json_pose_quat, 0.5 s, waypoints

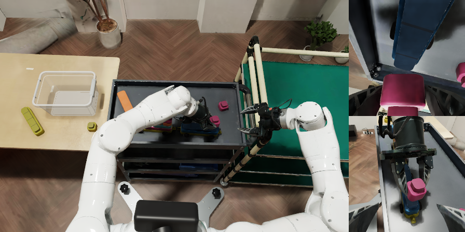R 459 -285 296, 19 77 -61, 98 -21 4, 67. L 504 -188 189, 2 -70 -72, 96 20 -17, 42. Camera 8 -3 1199, 45 0 -89, 4 -100 3
{"right": {"position": [0.459, -0.285, 0.296], "rotation": [0.262, -0.693, -0.571, -0.354], "gripper": 0.067}, "left": {"position": [0.504, -0.188, 0.189], "rotation": [0.234, 0.559, 0.739, -0.293], "gripper": 0.042}}

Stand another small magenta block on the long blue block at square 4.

{"left": {"position": [0.500, -0.195, 0.178], "rotation": [0.257, 0.626, 0.682, -0.279], "gripper": 0.000}}
